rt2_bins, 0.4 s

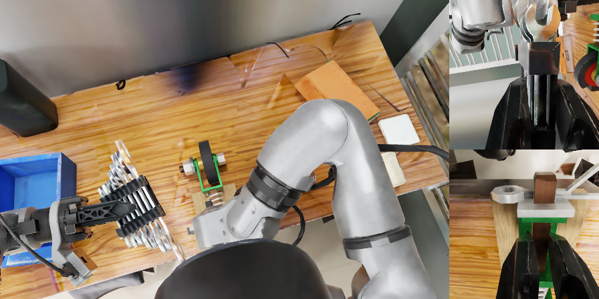R 147 0 46, 6 -6 -100, 2 100 -6, 12. L 207 124 164, -6 -100 -3, 16 2 -99, 19. Camera 87 15 698, 30 -8 -95, -27 -96 0

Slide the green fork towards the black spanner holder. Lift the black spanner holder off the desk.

0 125 129 128 128 128 127 255 128 128 128 128 128 128 255
